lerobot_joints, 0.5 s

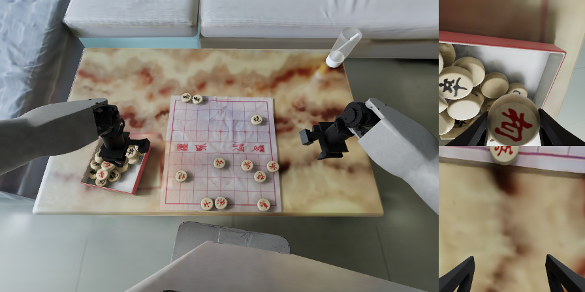R joints -26 -52 50 102 25 -25 80, 468 -225 139, -8 13 -99, 97 23 -4, 67. L joints 37 76 -75 -104 -6 37 71, 339 434 110, -30 8 -95, -95 -15 29, 45. Torso joints -485. Base. Head 8 68. Camera 154 66 822, 37 5 -93, 15 -99 0
{"right_j1.pos": -26.5, "right_j2.pos": -51.8, "right_j3.pos": 50.4, "right_j4.pos": 102.3, "right_j5.pos": 24.5, "right_j6.pos": -24.8, "right_j7.pos": 79.9, "right_grip.pos": 75, "left_j1.pos": 36.7, "left_j2.pos": 75.8, "left_j3.pos": -75.2, "left_j4.pos": -103.7, "left_j5.pos": -6.4, "left_j6.pos": 37.1, "left_j7.pos": 71.1, "left_grip.pos": 50, "t1.pos": -485.0, "forward.pos": 0.0, "left.pos": 0.0, "turn_left.pos": 0.0, "pan.pos": 8.0, "tilt.pos": 68.3}

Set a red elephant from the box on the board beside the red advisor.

{"right_j1.pos": -26.5, "right_j2.pos": -51.8, "right_j3.pos": 50.4, "right_j4.pos": 102.3, "right_j5.pos": 24.5, "right_j6.pos": -24.8, "right_j7.pos": 79.9, "right_grip.pos": 76, "left_j1.pos": 34.2, "left_j2.pos": 76.0, "left_j3.pos": -75.0, "left_j4.pos": -110.2, "left_j5.pos": -4.8, "left_j6.pos": 37.4, "left_j7.pos": 64.5, "left_grip.pos": 44, "t1.pos": -485.0, "forward.pos": 0.0, "left.pos": 0.0, "turn_left.pos": 0.0, "pan.pos": 8.0, "tilt.pos": 68.3}
